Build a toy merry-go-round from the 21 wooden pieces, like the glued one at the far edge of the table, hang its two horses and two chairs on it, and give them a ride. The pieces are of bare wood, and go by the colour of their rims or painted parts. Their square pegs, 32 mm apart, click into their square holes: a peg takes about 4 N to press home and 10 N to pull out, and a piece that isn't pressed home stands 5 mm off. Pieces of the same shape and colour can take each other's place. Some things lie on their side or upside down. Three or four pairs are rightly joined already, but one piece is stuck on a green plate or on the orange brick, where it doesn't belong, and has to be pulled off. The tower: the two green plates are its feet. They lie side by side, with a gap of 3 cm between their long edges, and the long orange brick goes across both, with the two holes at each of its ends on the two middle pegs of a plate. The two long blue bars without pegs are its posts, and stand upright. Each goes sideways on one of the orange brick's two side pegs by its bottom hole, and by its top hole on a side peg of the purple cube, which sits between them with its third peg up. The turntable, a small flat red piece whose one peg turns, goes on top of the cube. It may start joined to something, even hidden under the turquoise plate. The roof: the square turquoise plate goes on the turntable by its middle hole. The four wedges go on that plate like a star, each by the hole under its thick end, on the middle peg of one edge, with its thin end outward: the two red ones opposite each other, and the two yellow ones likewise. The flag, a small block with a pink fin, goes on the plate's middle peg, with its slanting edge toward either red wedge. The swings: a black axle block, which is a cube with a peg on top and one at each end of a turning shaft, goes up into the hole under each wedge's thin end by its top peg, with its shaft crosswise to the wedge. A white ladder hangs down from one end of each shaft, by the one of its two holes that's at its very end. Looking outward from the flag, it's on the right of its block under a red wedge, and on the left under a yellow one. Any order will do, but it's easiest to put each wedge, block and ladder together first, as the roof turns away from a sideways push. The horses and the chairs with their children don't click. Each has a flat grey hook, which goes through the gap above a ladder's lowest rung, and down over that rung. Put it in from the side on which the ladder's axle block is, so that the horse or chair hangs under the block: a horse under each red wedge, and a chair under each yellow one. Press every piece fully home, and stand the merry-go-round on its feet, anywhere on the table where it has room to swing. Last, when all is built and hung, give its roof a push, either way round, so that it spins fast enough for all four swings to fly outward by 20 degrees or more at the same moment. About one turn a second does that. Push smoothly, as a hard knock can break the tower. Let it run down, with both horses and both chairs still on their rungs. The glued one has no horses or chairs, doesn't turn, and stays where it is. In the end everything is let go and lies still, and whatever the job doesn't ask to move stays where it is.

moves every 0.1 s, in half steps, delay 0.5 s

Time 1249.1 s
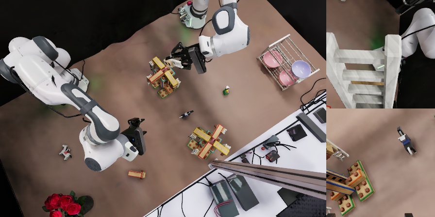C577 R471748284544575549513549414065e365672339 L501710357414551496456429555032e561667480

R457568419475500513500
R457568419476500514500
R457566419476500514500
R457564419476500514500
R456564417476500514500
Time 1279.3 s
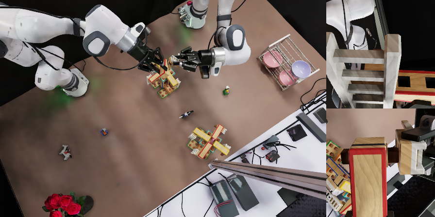C577 R496700339570562464571435526031e333663367 L507703355401494488513477404032e565668476

R501498511
R501500506
hold
hold
hold
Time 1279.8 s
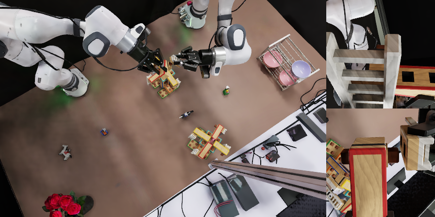C577 R496700339570562464571435527031e333663367 L508702356401493488513477404032e565668476

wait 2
L497502499492506497490
L497502499486512494490
L499502498479516493490
L501504493474520493490
L502508486472520494490
L503512483472522494490
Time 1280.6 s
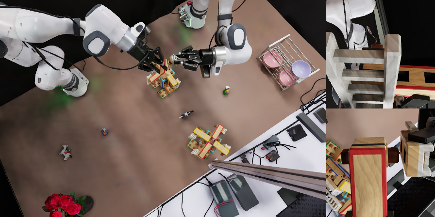C577 R497700340570562465571435527031e333663367 L508702356401494488513477403032e565668477

L502512481472522494490
L500512482473522496490
L500510482473520496490
L501510484475520495490
L500510487475520495490
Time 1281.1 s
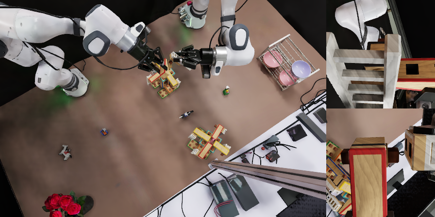C577 R497700340570562465571435527031e333663367 L507700358400498499502468405032e565670473

L500510487475520495490
L500510487475520495490
L500510487476518496490
L500510487478518496490
L500512487479518497490
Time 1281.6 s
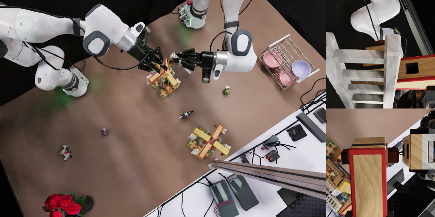C577 R497700340570562465571435527031e333663367 L507701358401503510489456411032e566673466

L498510487479516497490
L498510487481516498490
L496512488481514498490
L496510488484514499490
L495512489484512499490
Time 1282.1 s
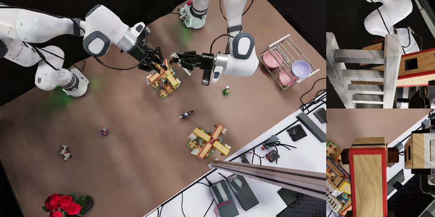C577 R497700340570562465571435527031e333663367 L508701358402510520478448418032e567677460

L495510489485512501490
L496512491487510500490
L496510491487510502490
L496512491489508501490
L496510491490508503490
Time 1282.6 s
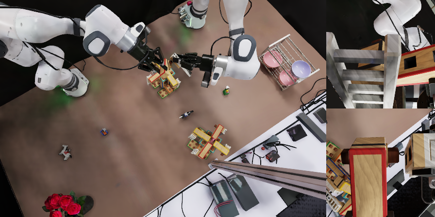C577 R497700340570562465571435527031e333663367 L508701357404514525471443423032e567680456

L494512492492506502490
L494512492493506504490
L495510494495504503490
L496508496
L498502496
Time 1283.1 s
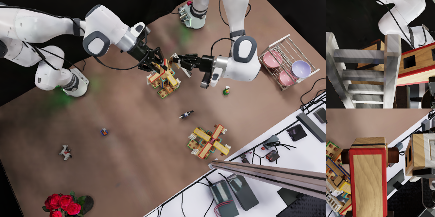C577 R497700340570562465571435527031e333663367 L508701357405517528468440427032e567682454

hold
L499494503
L499496503
L499496503
hold
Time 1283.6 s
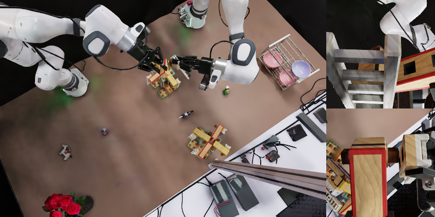C577 R497700340570562465571435527031e333663367 L508703356406516530467438429032e567684452

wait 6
L498498501
L498500501
L496502500
L496504500
L495504498
L495504498
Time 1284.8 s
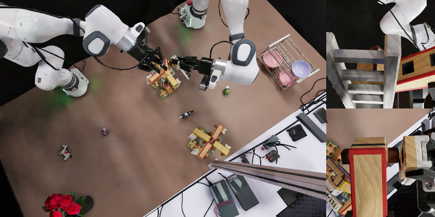C577 R497700340570562465571435527031e333663367 L508702356406517530466437430032e568684452

L494502496
L494502496
L494502496
L494502496
L496502496
L496502496
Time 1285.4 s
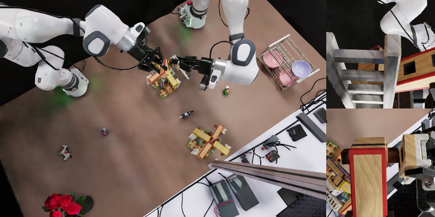C577 R497700340570562465571435527031e333663367 L507703356406516530466437430032e567684452

L497502495
L498500496
L498500496
hold
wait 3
L497502499
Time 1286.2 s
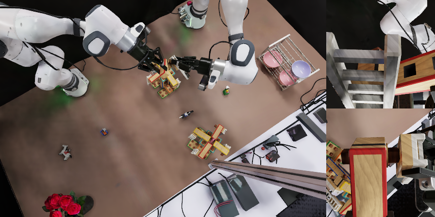C577 R497700340570562465571435527031e333663367 L507703356406516530467438429032e567684452

L496502497
L495504498
L495504498
L494504496
L494504496
R500496500 L494504496
R500496500 L494504496
R500496500 L494504496
R501496502 L495504498
R503496501 L495502498
R503496501 L496502497
R503496501 L496502497
R503496501 L508492503
R503496501 L520482508
R503496501 L521480507
R503496501 L530474510
L536470513
R502504499 L538470514
R500510500 L541470515
R500512500 L538472517
R500512500 L538474519
R500512500 L537474520
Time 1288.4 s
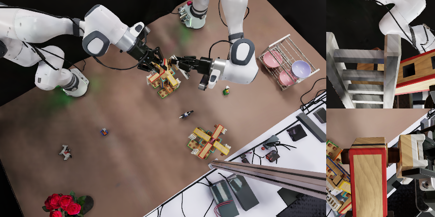C577 R496699340571561465570434527031e333663367 L507702356406517529467437430032e567683452

R500512500 L539472521
R500510500 L537474520
R500508500 L531478518
R502504499 L528480515
L525484514
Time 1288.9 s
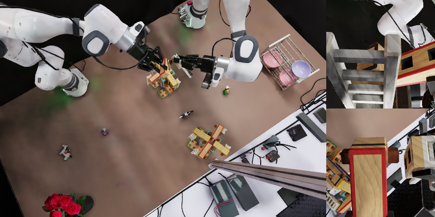C577 R497698340571561465570434527031e333663367 L509699356406517528468437430032e568682453

L525484514504504503490
L525484514
L523486511
L516490505
L507494501
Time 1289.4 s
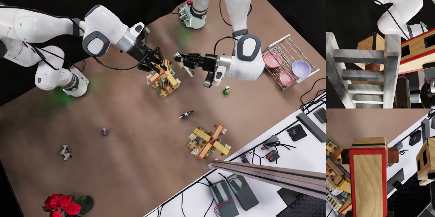C577 R496700340570562465571435527031e333663367 L511698357405517528468437429032e569682454

hold
L495500498
L495502498
L495502498
L495502498
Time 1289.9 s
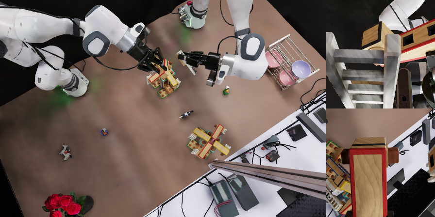C577 R496700340570562465571435527031e333663367 L514696359406516529468438429032e570682454

L495502498
L496502497
L498502496
L501502497
L501502497
L501502497
L495510494
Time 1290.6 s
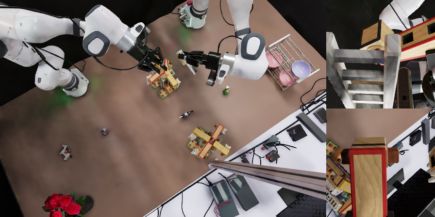C577 R496700340570562465571435527031e333663367 L514696359406516530467438429032e570682454

L488516490
L480522487497500499490
L477524485
L479520486
L482518487
L485516487
L488514490
L488514490495500498490
L488514490493500499490
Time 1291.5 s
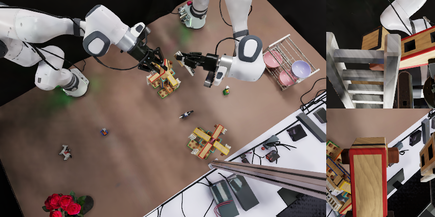C577 R497700340570562465571435527031e333663367 L512698358406515531467438429032e569683453

L488514490493500499490
L488514490493500499490
L491514491493500499490
L491512491493500499490
L494512492493500499490
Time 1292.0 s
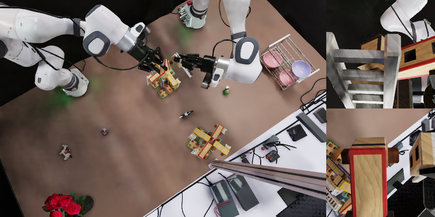C577 R497700340570562465571435527031e333663367 L510700357406515531466439428032e568683452

L494510492493498499490
L496510493493498499490
L497508495493498499490
L497508495493500499490
L497508495493500499490
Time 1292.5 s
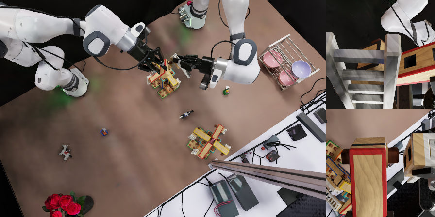C577 R497700340570562465571435527031e333663367 L508701357406515531466439428032e568684452

L498508496
L499508498
L501508502
L503506501
L504504503
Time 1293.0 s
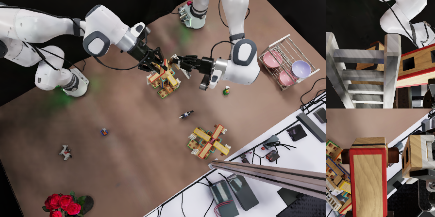C577 R497700340570562465571435527031e333663367 L508701356406516531467439428032e568684451

L503502501
hold
hold
hold
hold
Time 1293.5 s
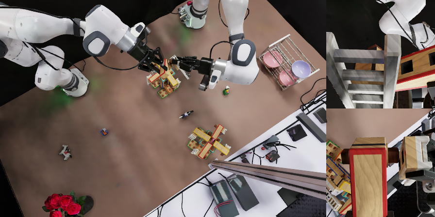C577 R497700340570562465571435527031e333663367 L507702356406516530467437430032e568684451

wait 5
L498502501
L498502501503498501490
L497502499
L496504500
L496504500
L496504500
L496504500
L494502501
L495502503
L496502502
L496502502
L496502502
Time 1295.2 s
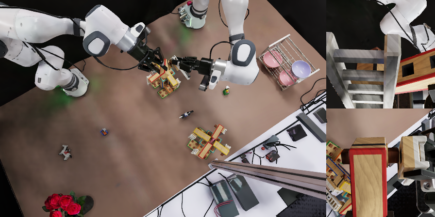C577 R497700340570562465571435527031e333663367 L508703355406517530466437430032e568684451

L496502502
L496500502
L496498502
L496496502
L496496502
L496496502
L496494502
L495494503
L495494503
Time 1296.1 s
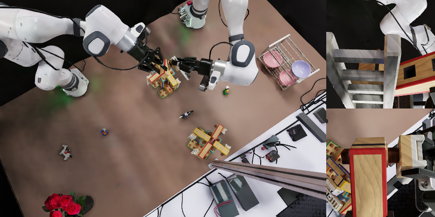C577 R496700340570562464571435527031e333663367 L507703355406516530467438429032e568684451

L496494502
L496498500
hold
L496502497
L496502497
L496504496
L494504496
L494504496
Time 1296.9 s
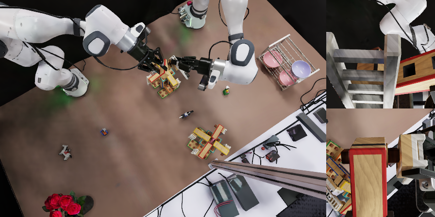C577 R496700340570562464571435527031e333663367 L507703356406517530467438429032e567684452

L494504496
L494504496
L494504496
L494504496
L494504496
L494504496
L494504496
L499500498
L503496501
L508492503
L513488504
L518484504
L521482507
R498504501 L521484507
R498506501 L521490505505498502490
R497508499 L520494504511494504490
R496508497 L517498503509494504490
R496508497 L513500500506494504490
R496508497 L512500501
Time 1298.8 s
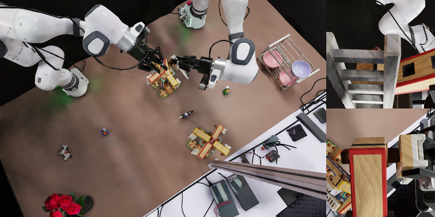C577 R497699340571561465570434527031e333663367 L507702356406517529467437429032e567683453

R496506497 L509500500
R496504497 L509498500
R498502496 L506498499
L506496499
L506496499
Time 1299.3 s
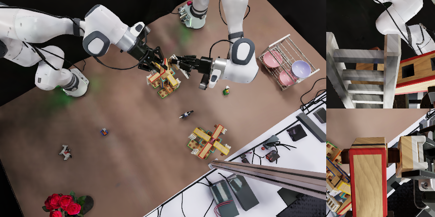C577 R497699340571561465570434527031e333663367 L507702356405514528469439427032e567682453

L507494501
L507494501
L507494501
L507494501
L507494501
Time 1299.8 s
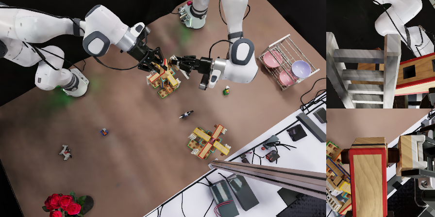C577 R496700340570562465571435527031e333663367 L507703356405514527470440425032e567682454

L507496501
L507498501
L507500501
L505500502
hold
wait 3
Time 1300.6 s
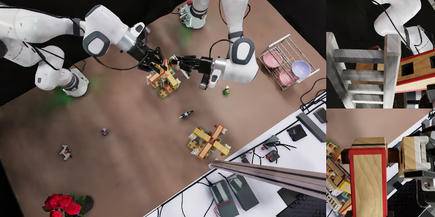C577 R496700340570562465571435527031e333663367 L507702356405514526471440426032e567682454

L501500502506496504490
L501500502514490506490
L501500502520484508490
L500502500523480506490
L497500499523476506490
L496500500525476505490
L496500502524476504490
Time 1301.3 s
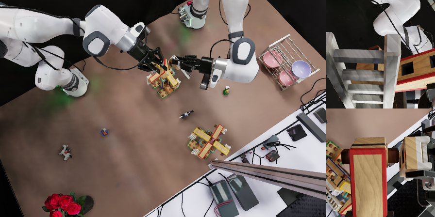C577 R496700340570562465571435527031e333663367 L508702356404513526472440425032e568681455

L496500502522478504490
L498500501522478504490
L497502499520480504490
L497502499520480504490
L496502497519482502490
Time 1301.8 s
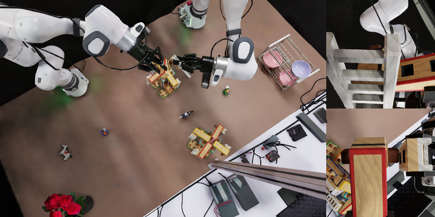C577 R496700340570562465571435527031e333663367 L508702356402504518483449416032e568678459

L496502497517484503490
L496502497514486502490
L495502498513488500490
L494502496512488501490
L494500496509490500490
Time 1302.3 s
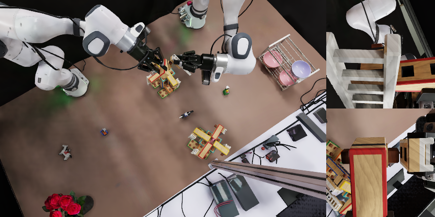C577 R496700340570562465571435527031e333663367 L508702356400499508494458410032e567674465

L494500496508492498490
L494502496505494497490
L493500495505496497490
L492500493504496498490
L493500495
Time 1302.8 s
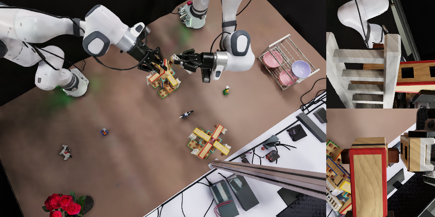C577 R496700340570562465571435527031e333663367 L508702356400496501500464407032e566672469

L492500497
L493500499
L496500500
hold
hold
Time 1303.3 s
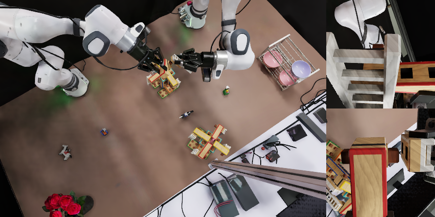C577 R496700340570562465571435527031e333663367 L509702356400496499502466406032e566671470

hold
L499502498
hold
hold
L499504498
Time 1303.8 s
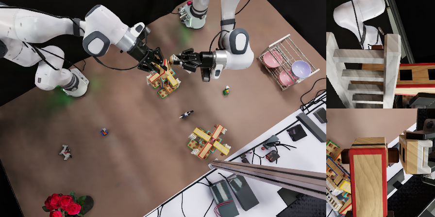C577 R496700340570562465571435527031e333663367 L507702356400496498503467406032e566671470

L498504496
L496504497
L496504497
L496504497
L498504496
L498504496
L501504497
L501504497
L501504497
L501502497
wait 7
L501498497
hold
hold
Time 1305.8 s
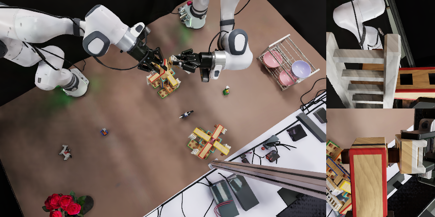C577 R496700340570562465571435527031e333663367 L507703355400496498503467406032e566671470

hold
L499502498
L497502499
L496504500
L496504500
L494504501
L493506499
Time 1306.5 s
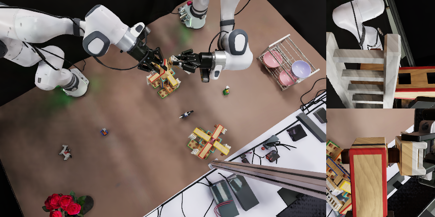C577 R496700340570562465571435527031e333663367 L507702355400496498503466406032e566671470

L493506499
L493506499
L494504501
L494504501
L494504501
L494504501
L494504501
R502498504 L494502501
R502498504 L496502500
R502498504 L496502500
R502496504
R502496504
R502496504
R502496504
